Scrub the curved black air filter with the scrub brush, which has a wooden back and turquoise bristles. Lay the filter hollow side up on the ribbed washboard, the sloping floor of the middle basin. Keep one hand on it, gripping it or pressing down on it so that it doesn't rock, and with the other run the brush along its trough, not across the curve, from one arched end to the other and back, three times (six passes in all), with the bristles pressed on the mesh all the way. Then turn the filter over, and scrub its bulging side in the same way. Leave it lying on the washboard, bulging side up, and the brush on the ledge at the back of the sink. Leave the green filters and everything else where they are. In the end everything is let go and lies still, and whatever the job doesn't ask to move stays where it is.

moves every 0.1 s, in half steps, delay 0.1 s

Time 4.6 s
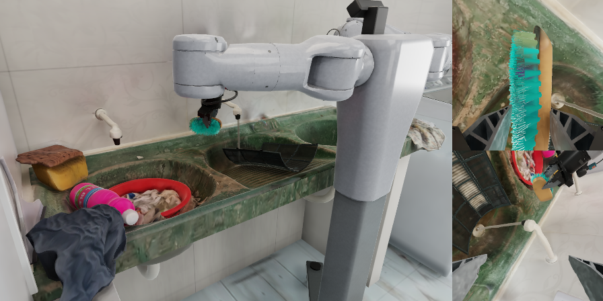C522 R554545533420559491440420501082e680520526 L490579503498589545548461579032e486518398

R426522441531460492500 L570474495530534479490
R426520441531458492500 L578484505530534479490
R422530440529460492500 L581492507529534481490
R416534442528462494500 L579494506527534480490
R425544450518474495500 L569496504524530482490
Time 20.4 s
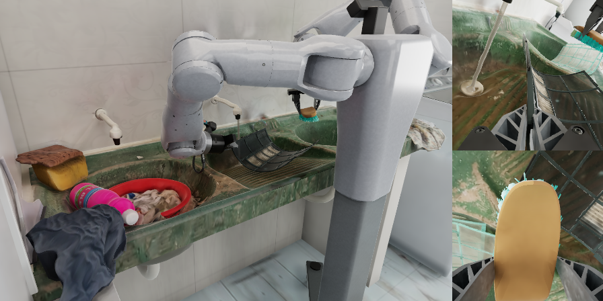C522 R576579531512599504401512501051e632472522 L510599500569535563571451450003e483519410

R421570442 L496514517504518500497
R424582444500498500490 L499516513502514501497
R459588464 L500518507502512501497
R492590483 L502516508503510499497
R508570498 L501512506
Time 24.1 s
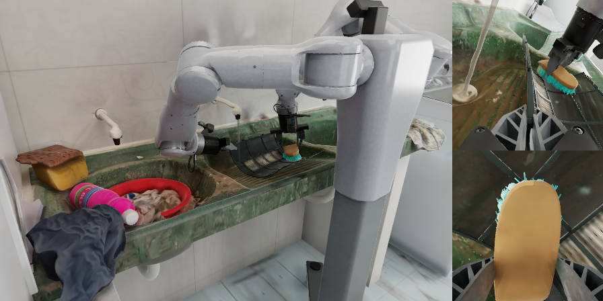C522 R562612520514599500401514502051e605492528 L509603504579533552562454437003e483524425

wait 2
R502502497
R504502493
R504502493
R503502495
R496500488
R488500478
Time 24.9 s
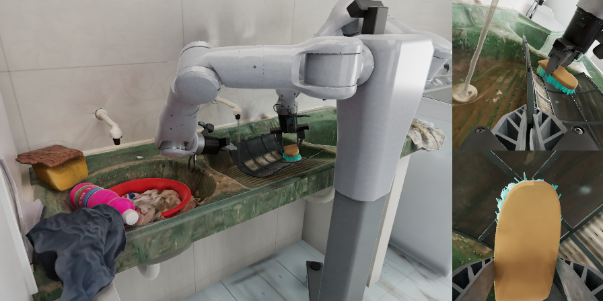C522 R562612520514599501401514502051e604492527 L509603504579533552562454437003e483524425

R477498469
R471498464
R471498464
R471498464
R469498463
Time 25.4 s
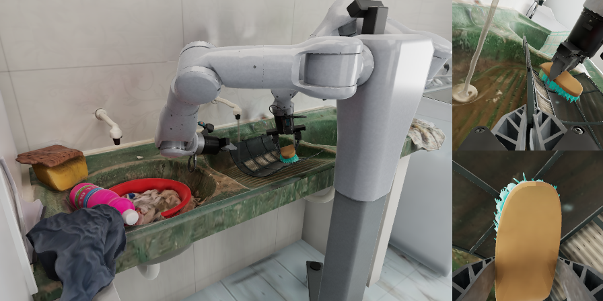C522 R556612514515599501401515503050e600493525 L509603504579533552562454437003e483524425

R468498465
R471502464
R471500464
R467500460
R465498458
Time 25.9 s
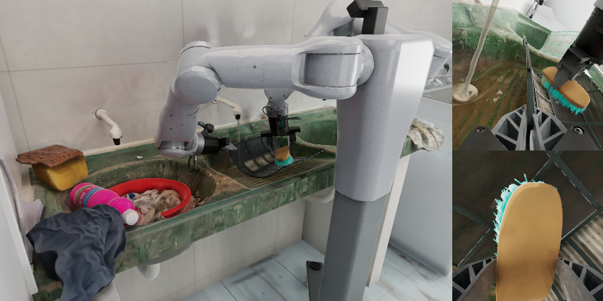C522 R550611508515599501401515503049e594494522 L509603504578533552562454437003e483524425

R467498462
R469498463
R469498463
R469498463
R469498463
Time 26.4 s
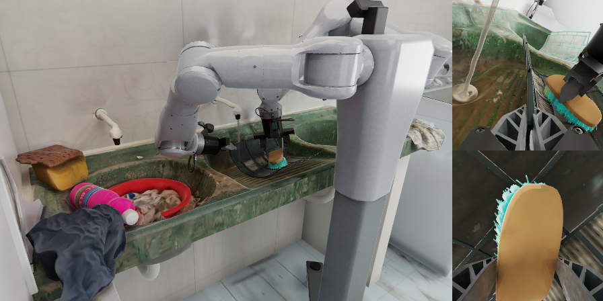C522 R543610501515599501401515503049e589496518 L509603504578533552562454437003e483524425

R467498462
R467498462
R469498466
R469496466e482522491
R469498466e484526492
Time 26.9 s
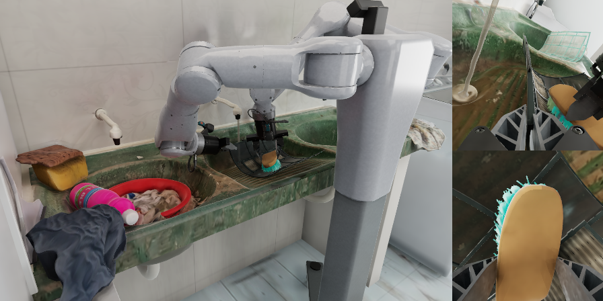C522 R536610493514599501401514502049e584498514 L509603504579533552562454437003e483524425

R473502464
R474502467
R472500466
R472500466
R486502477e497524505
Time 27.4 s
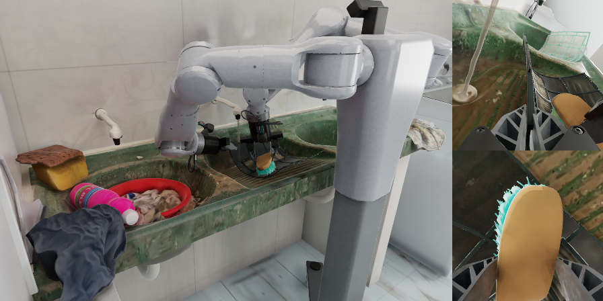C522 R532609489515599502401515503048e582501512 L509603504579533552562454437003e483524425

R503502495e510520521
R526504515
R535504527
R539504535
R539504539
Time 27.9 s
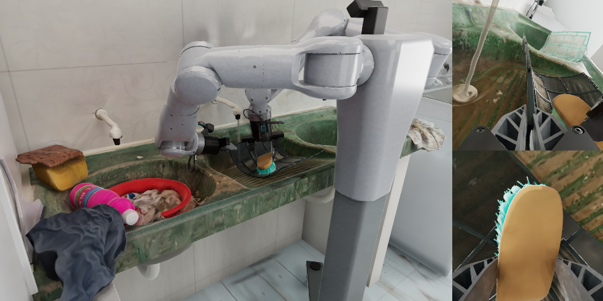C522 R534609491513599499401513501048e585503517 L509603504578533552562454437003e483524425

R541506540
R538506541
R540504542
R540504542
R540504542
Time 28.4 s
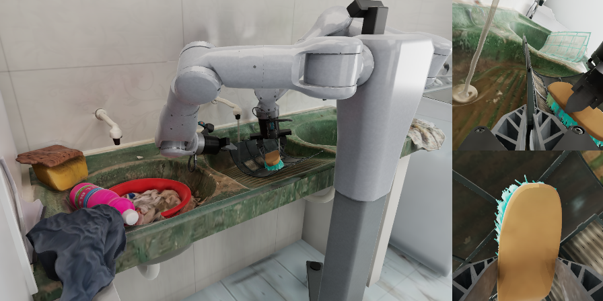C522 R542610499513599499401513501047e592500522 L509603504578533552562454437003e483524425

R540504542
R540504542
R537506538
R538510536
R542510539
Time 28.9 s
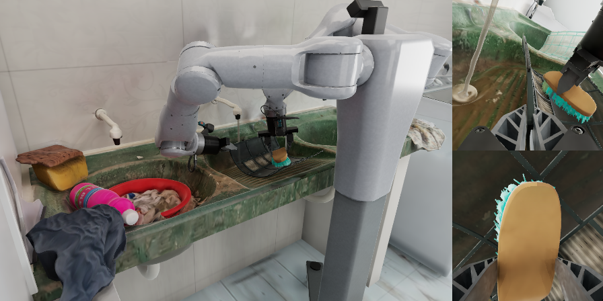C522 R549611507513599499401513501047e599498527 L509603504578533552562454437003e483524425

R549508546e535498520
R552508552503502495490
R545506541
R545506541e532494516
R546508544
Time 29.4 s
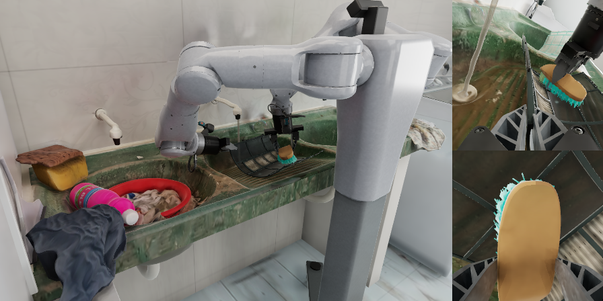C522 R557611516513599500401513500047e605497530 L509603504579533552562454437003e483524425

R539506532
R519502512
R500500496
R486498481
R477498473
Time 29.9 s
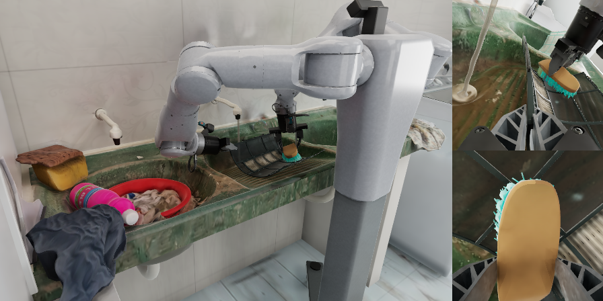C522 R560611518515599501401515502047e607497531 L509603504579533552562453437003e483524425

R472500466
R471500464
R469498463
R467498462
R469496466
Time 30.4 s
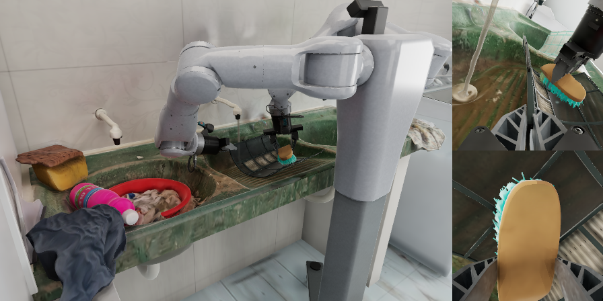C522 R553611511515599501401515502047e601498528 L509603504579533552562454437003e483524425

R471500464
R472502466
R471502464
R467502460
R467500460
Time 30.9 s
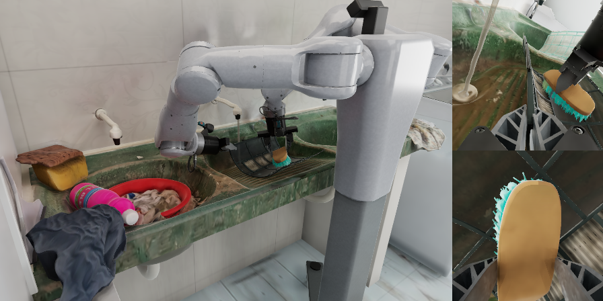C522 R547610505516599502401516503048e595500525 L509603504578533552562454437003e483524425

R467496460
R465494461
R454494449e465508473
R460498451
R474504469
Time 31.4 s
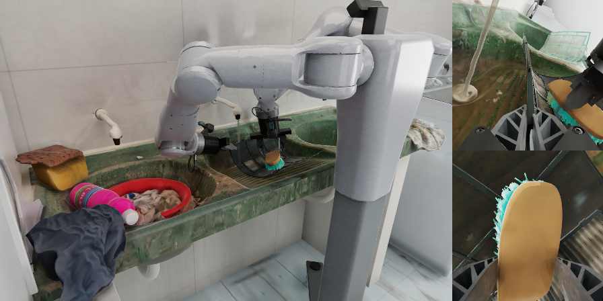C522 R540610497515599501401515502047e589501521 L509603504578533552562454437003e483524425

R473504468
R469502463
R467500460
R461504454495498504490e476522482
R470504457495496504490
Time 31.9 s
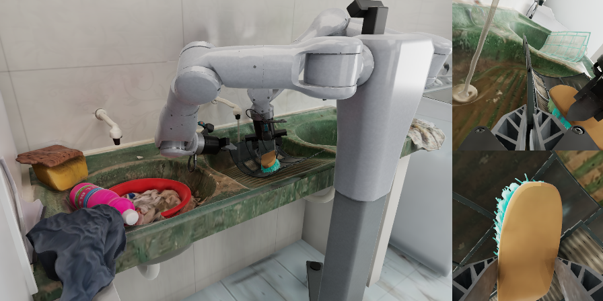C522 R534609492516599502401516502048e585503517 L509603504578533552562454437003e483524425

R481504471
R479502470
R477502466e487518491
R477500469
R486500477
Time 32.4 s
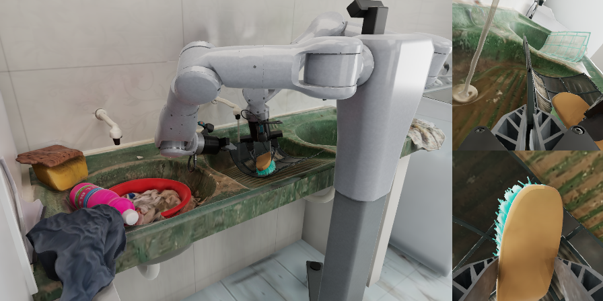C522 R531609490515599501401515502047e583505515 L509603504578533552562454437003e483524425

R488498478
R489496481
R490496482
R495500490e498518503
R496502495e501518506
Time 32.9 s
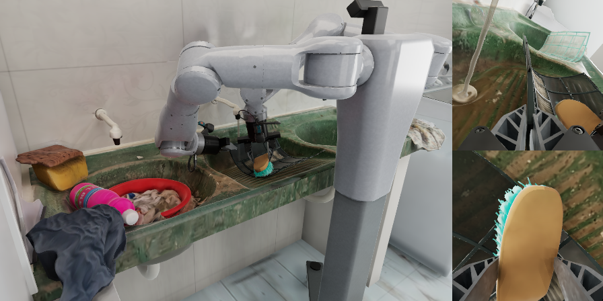C522 R529609486514599501401514501047e581507514 L509603504579533552562454436003e483524425

R499504494
R500504496
R500502496
R499500497
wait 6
R499500497
R510500506
R519500515
R530500527
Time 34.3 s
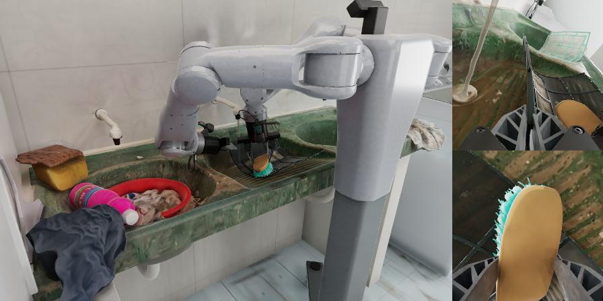C522 R530609487514599499401514501047e583508516 L509603504578533552562454437003e483524425

R535502534
R536506537
R535506539
R538504541
R538504544
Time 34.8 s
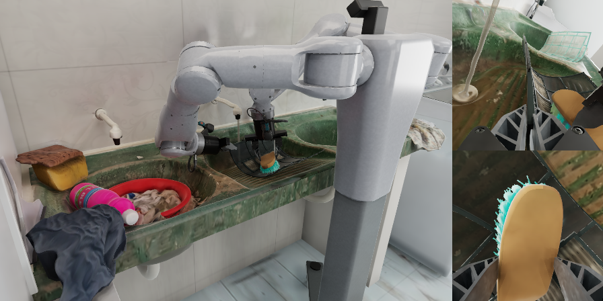C522 R537609494513599499401513500047e589506522 L509603504578533552562454437003e483524425

R538504544
R540506542
R540506542
R540506542
R538504544
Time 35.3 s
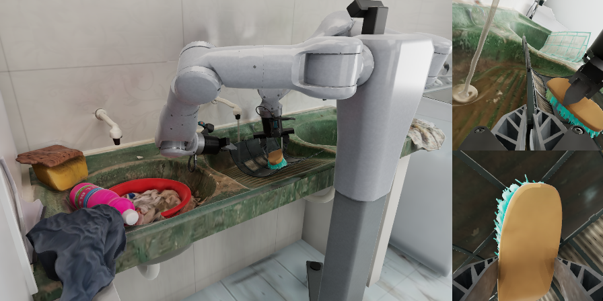C522 R544610501513599499401513500047e596504527 L509603504578533552562454437003e483524425

R548506555e540492523
R550504556503504495490
R538504541
R536502540
R539506539
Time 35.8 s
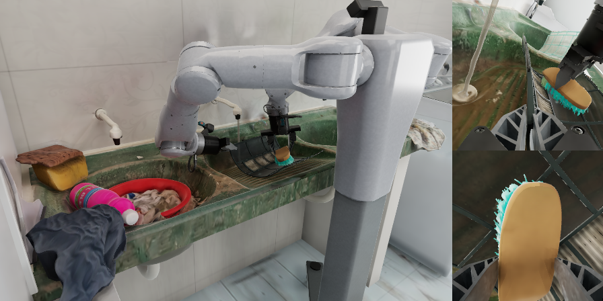C522 R553610511515599499401515500047e604502531 L509603504579533552562454437003e483524425

R539506539
R540506538
R538504536
R534506532
R514504511
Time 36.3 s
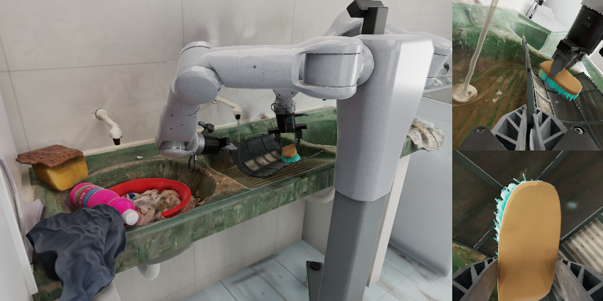C522 R560611518514599499401514501047e609501534 L509603504579533552562454437003e483524425

R496502495
R486500484
R477498473
R469498466
R469498466
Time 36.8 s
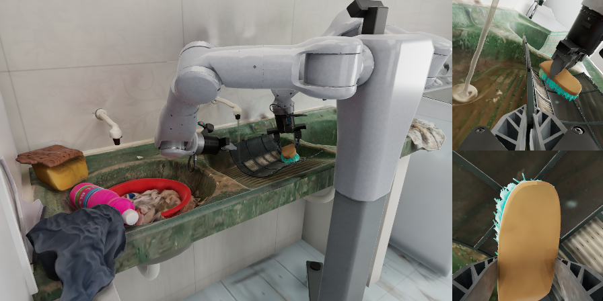C522 R557611515516599500401516502047e607501533 L509603504579533552562454437003e483524425

R471498467
R469498466
R469496466
R471500464
R471500467
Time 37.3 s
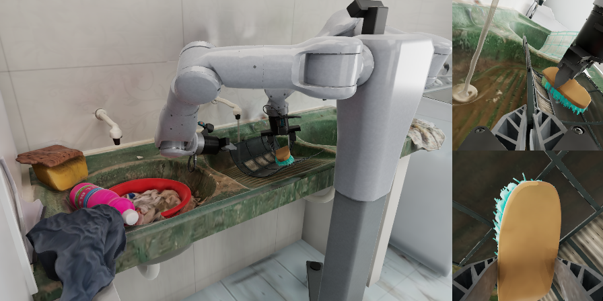C522 R551610508516599500401516502047e600503529 L509603504579533552562454437003e483524425

R471500467
R468496465
R466494464
R467494467
R472498470
